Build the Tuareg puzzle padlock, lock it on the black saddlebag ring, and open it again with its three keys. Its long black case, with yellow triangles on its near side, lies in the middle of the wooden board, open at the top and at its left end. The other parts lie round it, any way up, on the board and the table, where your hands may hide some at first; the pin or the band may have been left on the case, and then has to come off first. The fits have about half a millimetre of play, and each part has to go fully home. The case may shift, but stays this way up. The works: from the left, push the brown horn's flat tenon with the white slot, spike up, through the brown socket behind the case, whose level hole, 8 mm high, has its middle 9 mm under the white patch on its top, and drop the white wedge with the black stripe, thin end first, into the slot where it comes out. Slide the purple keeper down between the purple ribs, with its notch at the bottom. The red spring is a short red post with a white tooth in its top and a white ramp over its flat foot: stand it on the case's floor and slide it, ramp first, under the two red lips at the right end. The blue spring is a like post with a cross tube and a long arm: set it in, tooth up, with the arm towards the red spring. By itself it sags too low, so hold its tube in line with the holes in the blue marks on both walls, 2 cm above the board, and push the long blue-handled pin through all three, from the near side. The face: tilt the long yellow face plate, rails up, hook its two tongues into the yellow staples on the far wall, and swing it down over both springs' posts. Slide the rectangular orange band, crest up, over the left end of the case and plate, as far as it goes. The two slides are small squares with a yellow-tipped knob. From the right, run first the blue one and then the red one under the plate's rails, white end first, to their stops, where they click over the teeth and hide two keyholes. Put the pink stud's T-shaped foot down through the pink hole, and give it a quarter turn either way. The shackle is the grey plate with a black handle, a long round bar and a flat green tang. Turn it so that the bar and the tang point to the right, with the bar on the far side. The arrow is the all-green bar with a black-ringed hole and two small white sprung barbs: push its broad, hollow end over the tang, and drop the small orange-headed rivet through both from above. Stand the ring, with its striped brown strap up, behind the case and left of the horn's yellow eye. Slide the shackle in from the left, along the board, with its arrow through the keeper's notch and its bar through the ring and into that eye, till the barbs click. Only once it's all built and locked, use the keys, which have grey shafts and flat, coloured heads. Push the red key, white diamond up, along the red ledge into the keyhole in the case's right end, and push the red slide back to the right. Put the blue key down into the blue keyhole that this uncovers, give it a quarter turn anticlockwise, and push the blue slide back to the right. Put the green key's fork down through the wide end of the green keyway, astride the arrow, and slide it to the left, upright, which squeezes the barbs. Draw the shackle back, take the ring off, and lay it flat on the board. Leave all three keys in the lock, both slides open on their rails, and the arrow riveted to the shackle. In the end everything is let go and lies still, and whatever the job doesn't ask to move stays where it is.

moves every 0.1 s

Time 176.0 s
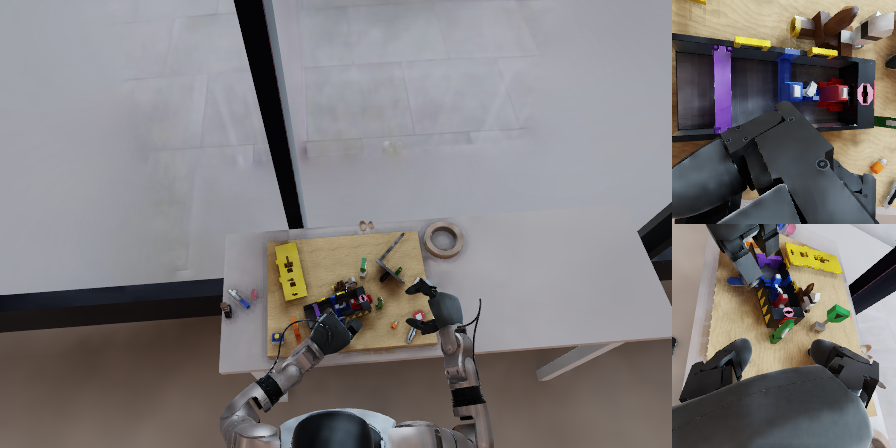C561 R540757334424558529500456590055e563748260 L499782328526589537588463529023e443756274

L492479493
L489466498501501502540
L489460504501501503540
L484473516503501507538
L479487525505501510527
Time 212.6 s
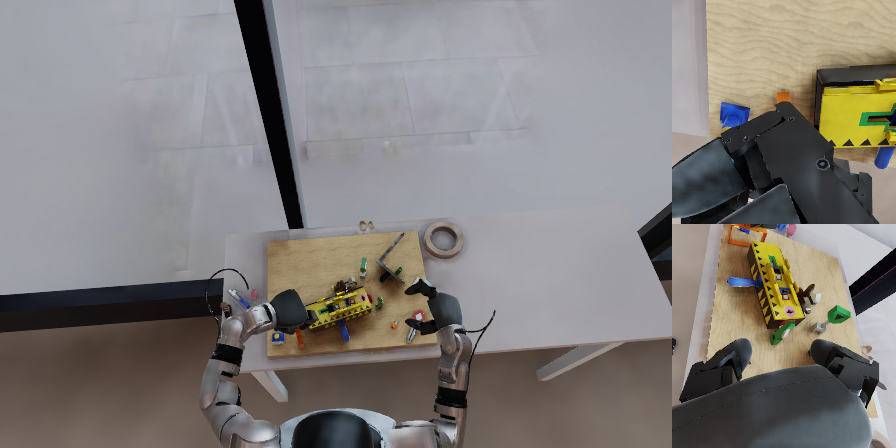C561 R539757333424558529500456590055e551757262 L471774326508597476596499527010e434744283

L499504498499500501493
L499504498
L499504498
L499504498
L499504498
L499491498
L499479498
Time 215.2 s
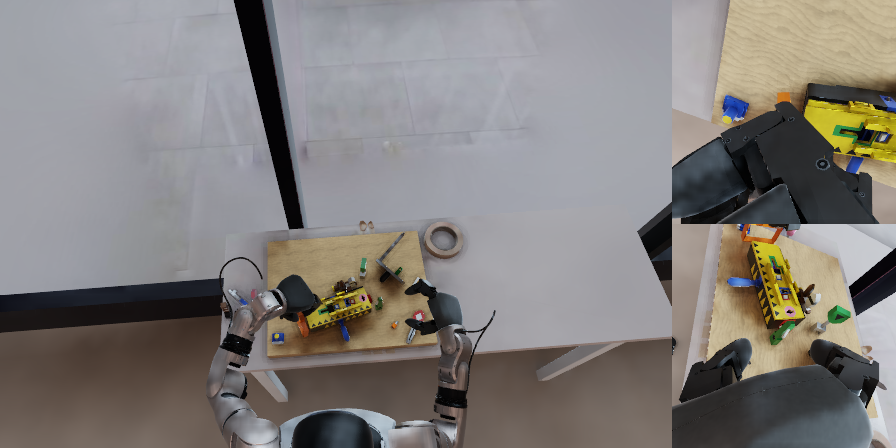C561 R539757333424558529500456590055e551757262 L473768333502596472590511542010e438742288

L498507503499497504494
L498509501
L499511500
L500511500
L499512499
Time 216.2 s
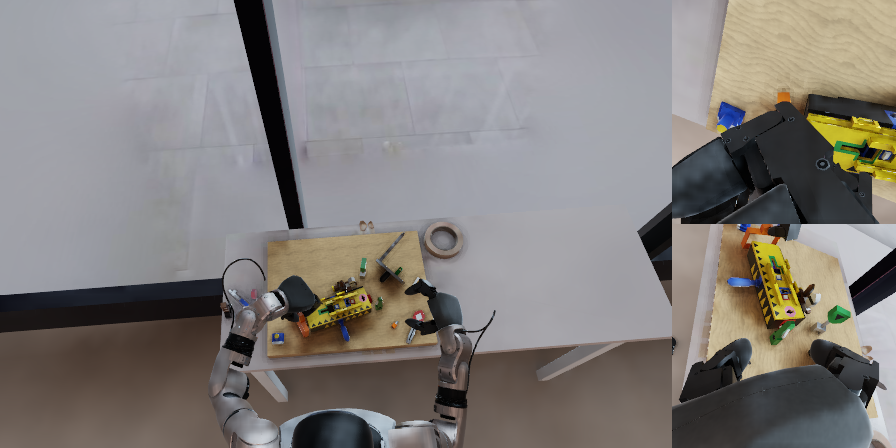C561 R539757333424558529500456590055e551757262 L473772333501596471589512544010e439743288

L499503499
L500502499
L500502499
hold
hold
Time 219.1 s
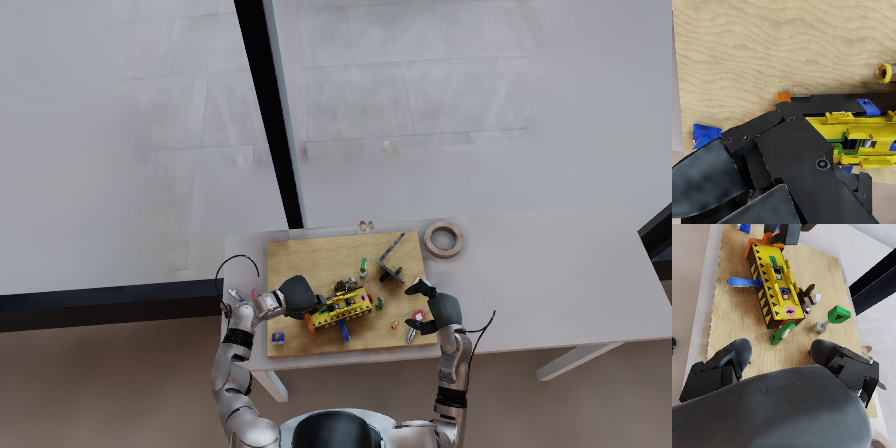C561 R539757333424558529500456590055e551757262 L476774336512597478595495531010e440741290

L501500500
L503499501
L502499501
L502499501
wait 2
L503499501
L505499502
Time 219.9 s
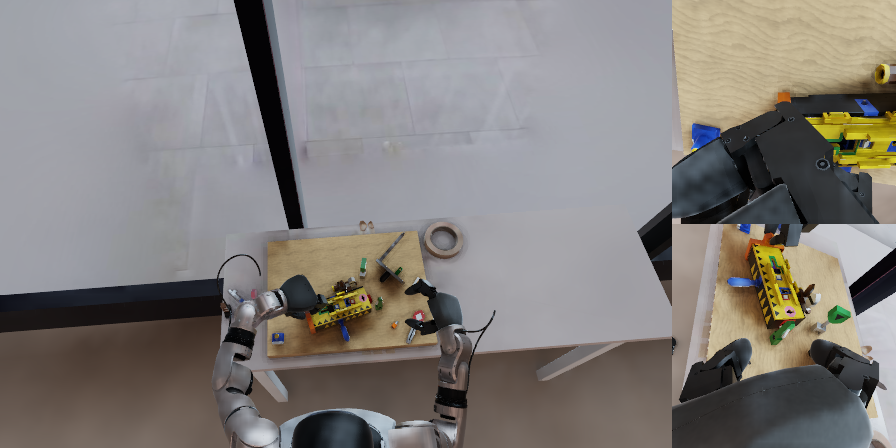C561 R539757333424558529500456590055e551757262 L477774336511597477595496531010e441741291

L507499503
L507499503
L504499502
L502499501
hold
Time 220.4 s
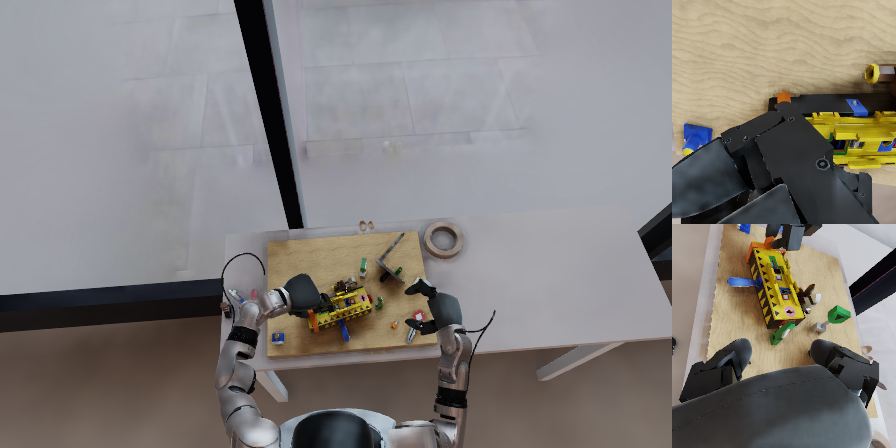C561 R539757333424558529500456590055e551757262 L479774336511597477595496531010e442741291

hold
L503499501
L506499502
L507499503
L507499503
L504499502
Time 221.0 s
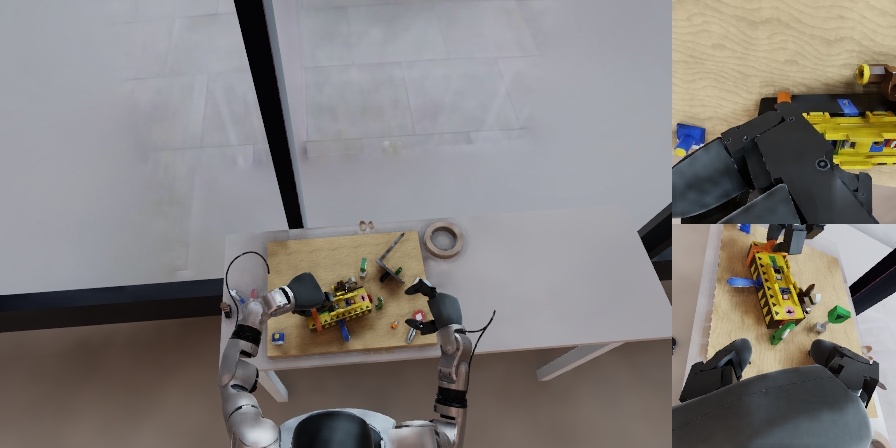C561 R539757333424558529500456590055e551757262 L481774337511597477595496531010e444741292

L502499501
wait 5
L502499501
L503499501
L503499501
L502499501
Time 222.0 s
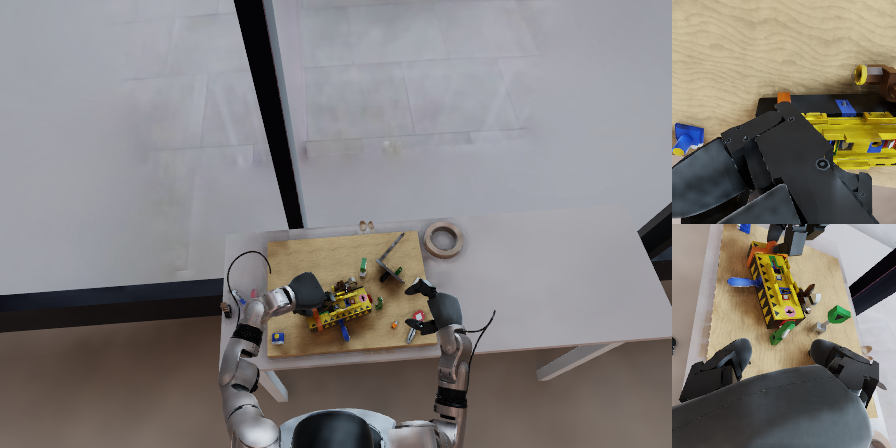C561 R539757333424558529500456590055e551757262 L482774337511597477595497531010e444741292

L502499501
L502499501
L502499501
L502499501
L502499501
L502499501
L501499501501500500523
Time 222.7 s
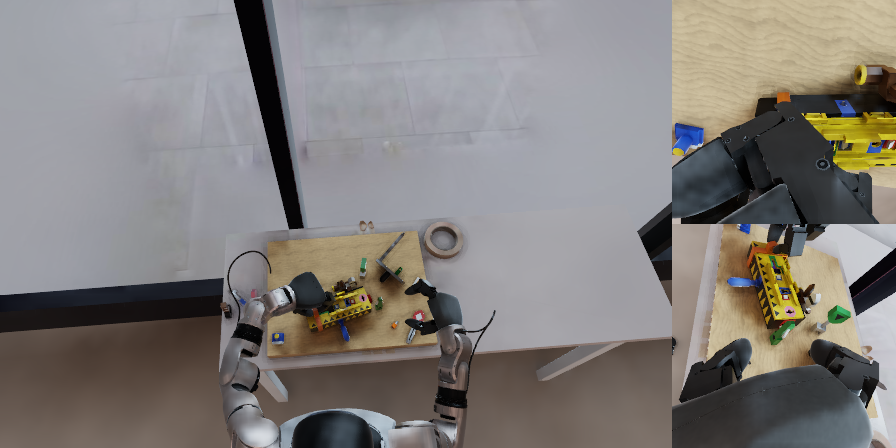C561 R539757333424558529500456590055e551757262 L482774337511597477595497531010e444741293

L501499500501500500523
L501499500501500500515
L499501499499501501511
L497502499499500501508
L497502499499500501507
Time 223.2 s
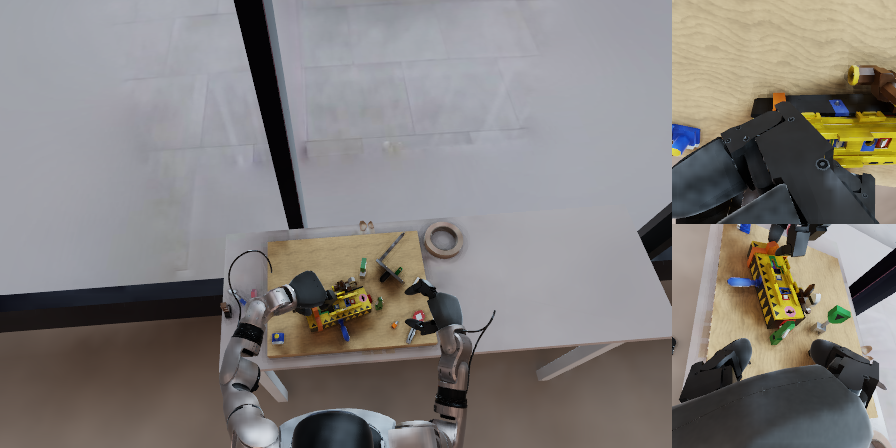C561 R539757333424558529500456590055e551757262 L482773338512597478595496531021e444741293

L498501499500500501506
L499501499500500500505
L499501499500500500505
hold
hold
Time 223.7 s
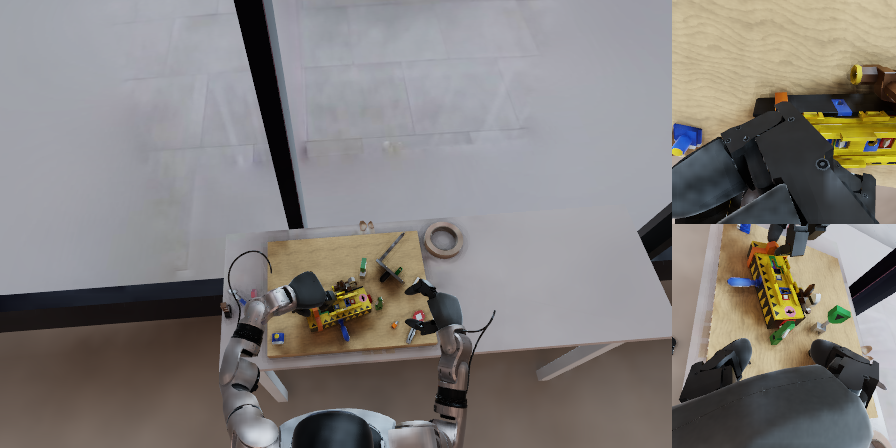C561 R539757333424558529500456590055e551757262 L482774338511597478595496531023e444741292

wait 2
L499488501
L498477502
L494474500500493500500
L490477497502487501500
L488486494503482502500
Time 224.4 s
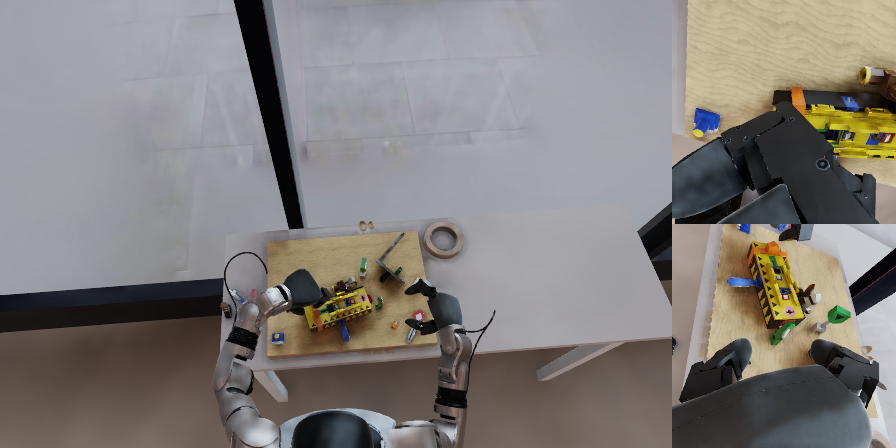C561 R539757333424558529500456590055e551757262 L478768337509597479592500540023e441742290

L487491494504480503500
L486493494505479504500
L483495495505478506500
L482496495505478505500
L482497495505478505500
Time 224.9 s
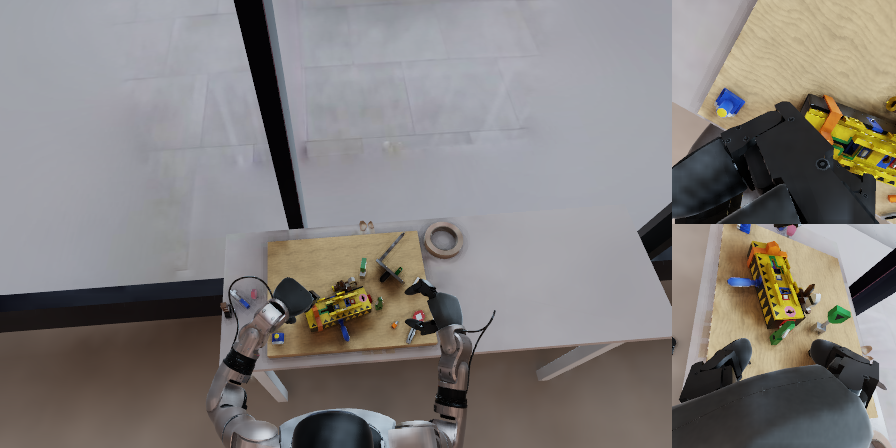C561 R539757333424558529500456590055e551757262 L472767333508599486575503566023e437748281

L481497495505478506500
L481497495505478506500
L481498494505478506500
L481499494504478506500
L481499494504478506500
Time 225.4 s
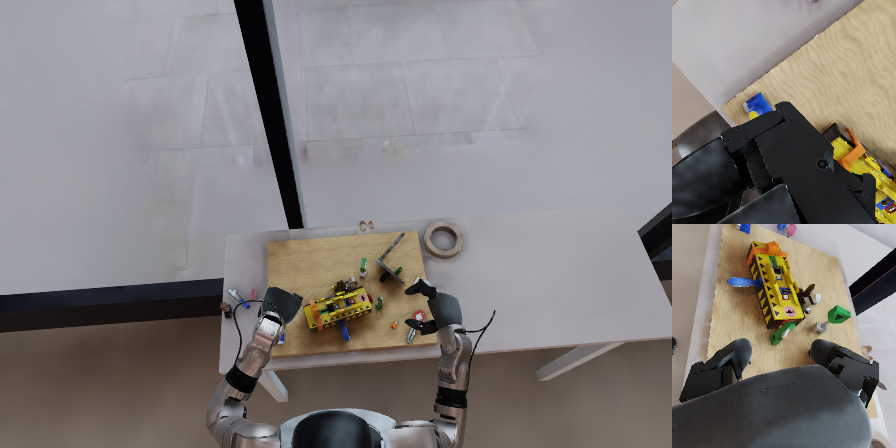C561 R539757333424558529500456590055e551757262 L464767330502600493550505586023e437752275

L482500493504478506500
L482501492504478506500
L482501492504478506500
L488501494503486504500
L489501495503488504500
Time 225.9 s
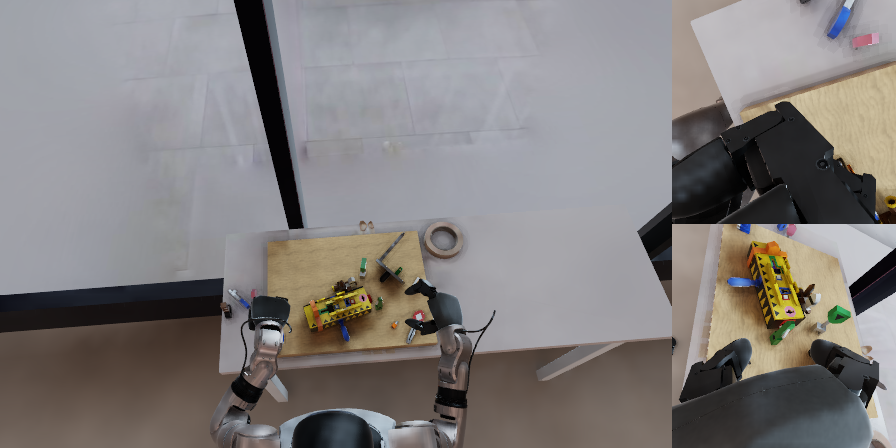C561 R539757333424558529500456590055e551757262 L457767327496600497524504597023e438755271

L490501494502488504500
L489501494502487504500
L493501496501491503500
L494502496501492503500
L494502496501492503500
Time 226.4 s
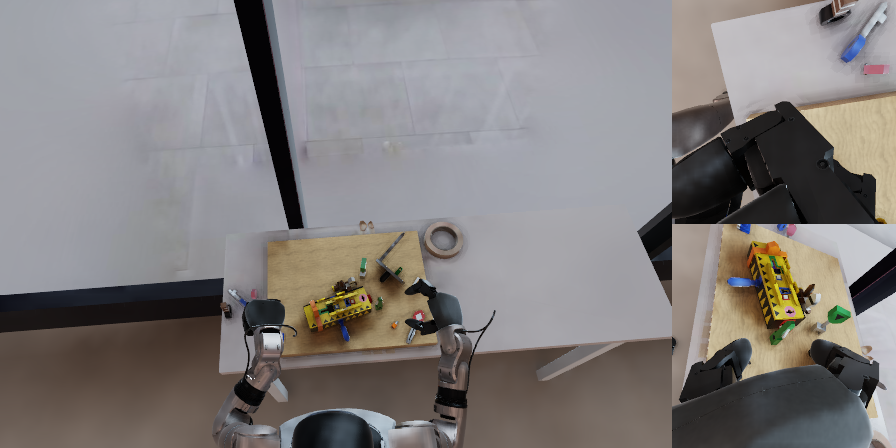C561 R539757333424558529500456590055e551757262 L454767325492600499510502600023e439756270

L493503495501491503500
L492503495501490503500e497498500
L493503495501491503500e495497501
L496502497501495502500
L500501498
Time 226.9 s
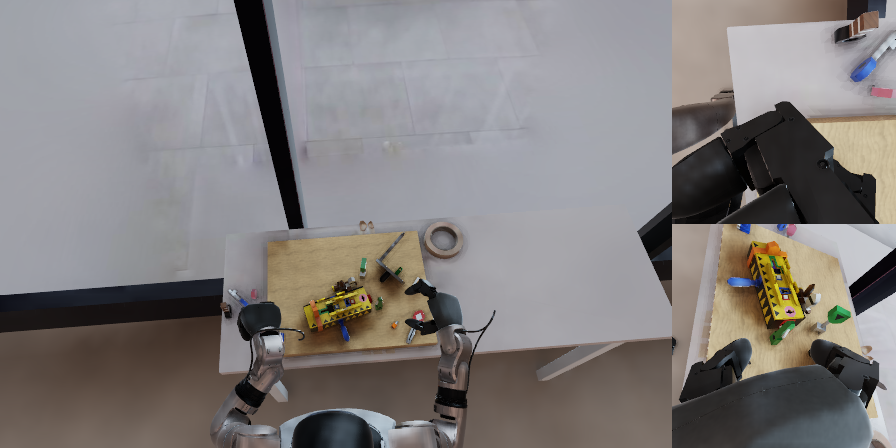C561 R539757333424558529500456590055e551757262 L451768324490599499499501600023e439756270

hold
hold
L509511499
L516520499
L519524499
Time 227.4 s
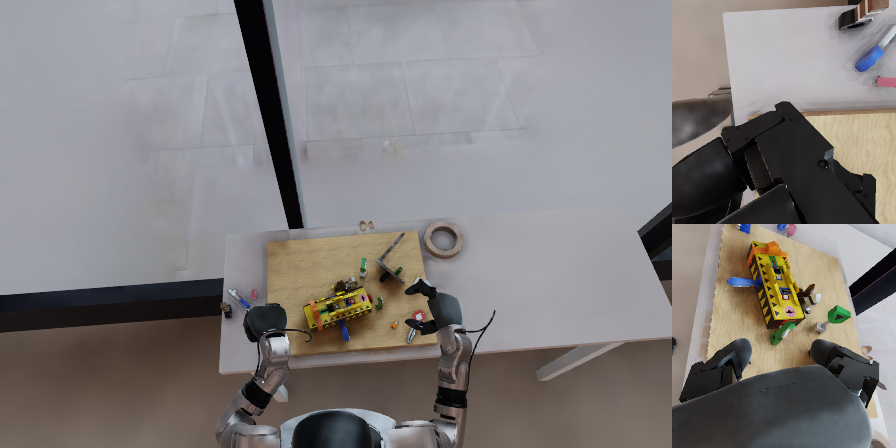C561 R539757333424558529500456590055e551757262 L455772324490600499499501600023e441757270

L512517499500499503500
L506515499e500499503
L502516499e496497503
L503516499
L504515498
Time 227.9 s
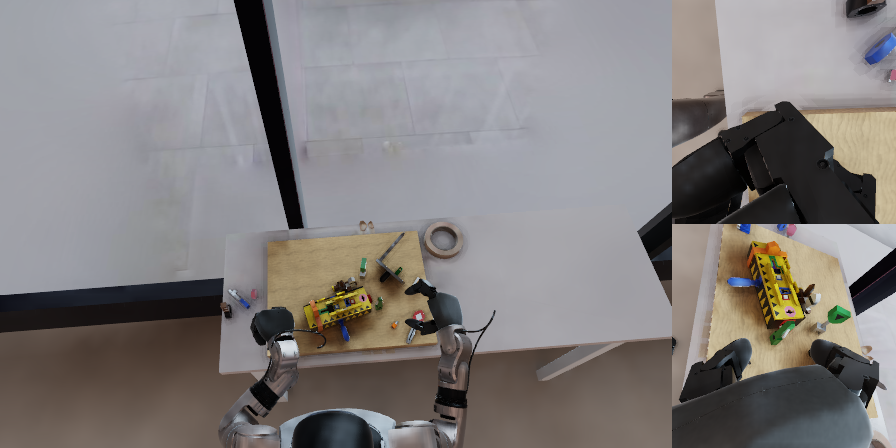C561 R539757333424558529500456590055e551757262 L457778324487599500498500600023e443758270

L503512498
L502512498
L502511498e496497504
L501511498e495496505
L502509498499500499490
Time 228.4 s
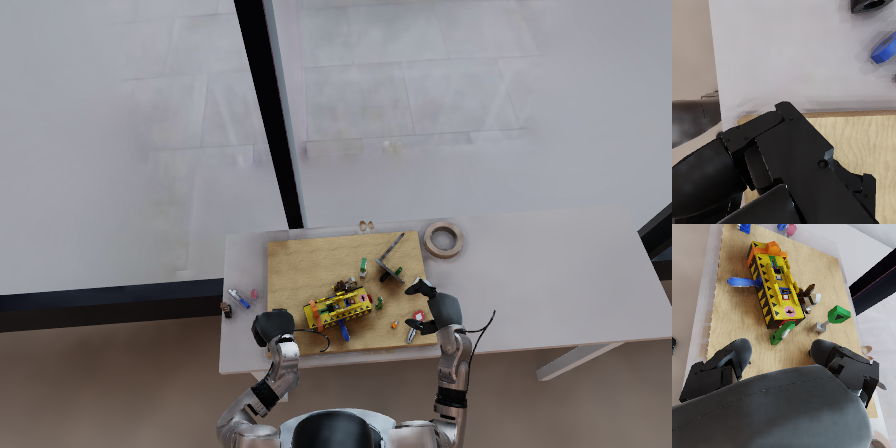C561 R539757333424558529500456590055e551757262 L457782324487599500498500600023e442757271

L503508498499500499490
L501504499499500499479
L501502499499501500481
L501501499499501500491e496496505
L502501499500500500493e496496505
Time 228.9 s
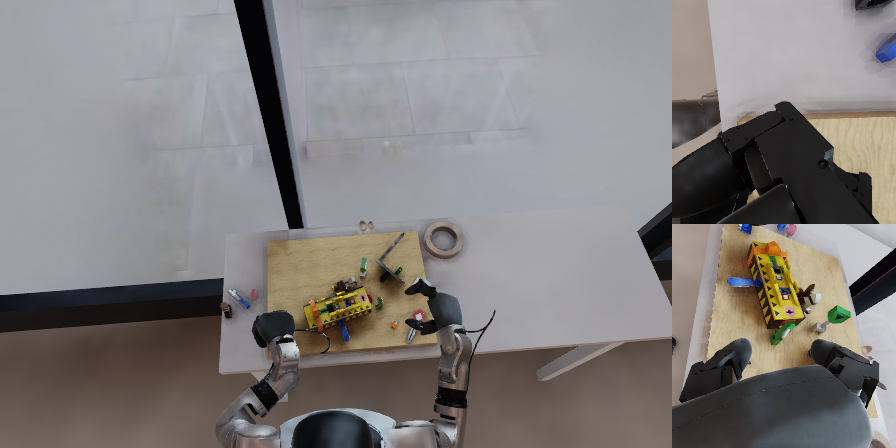C561 R539757333424558529500456590055e551757262 L457783324488599500498500600011e442757271

L502502498500500499493
L501502498499500499493
hold
L500489499
L500476499
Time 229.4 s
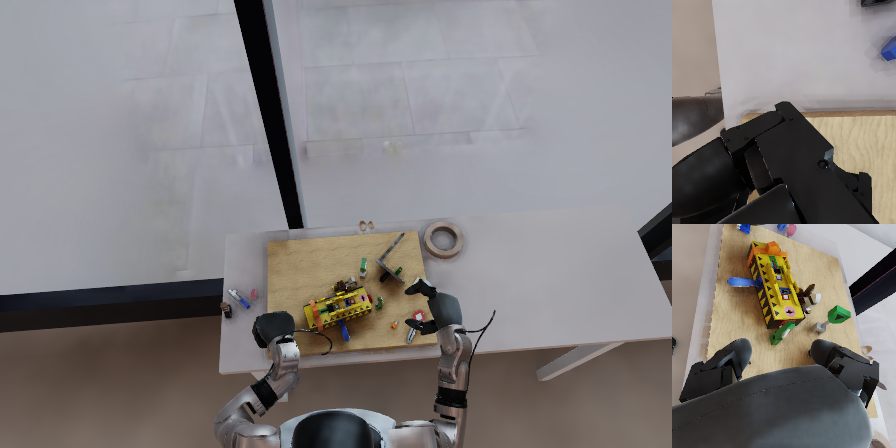C561 R539757333424558529500456590055e551757262 L457781323489599497497502600011e441756272

L501478500
L501487502
L499495502
L499496503
L499496503
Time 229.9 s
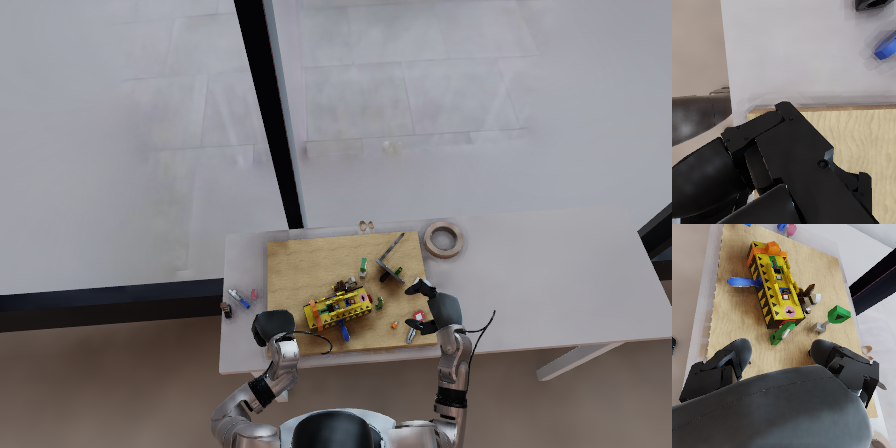C561 R539757333424558529500456590055e551757262 L458778323489599497498503600011e440754273

L499496503
L499497502
L499498501
hold
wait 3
L512492505500508500493
